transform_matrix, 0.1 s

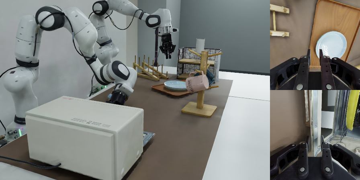R 439 -380 30, 0 -84 -54, -2 -54 84, 29. L 477 485 204, 16 -7 -98, 93 -31 18, 23. Camera 999 -1325 537, -38 87 -30, 92 40 0
right matrix: 1.000 -0.017 0.000 0.439 -0.009 -0.538 -0.843 -0.380 0.015 0.843 -0.538 0.030; gripper: 0.029
left matrix: 0.319 0.934 0.163 0.477 0.948 -0.311 -0.069 0.485 -0.013 0.176 -0.984 0.204; gripper: 0.023

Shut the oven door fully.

right matrix: 1.000 -0.010 -0.007 0.436 -0.011 -0.545 -0.839 -0.382 0.005 0.839 -0.545 0.026; gripper: 0.000
left matrix: 0.310 0.937 0.160 0.472 0.951 -0.304 -0.059 0.487 -0.007 0.171 -0.985 0.206; gripper: 0.022
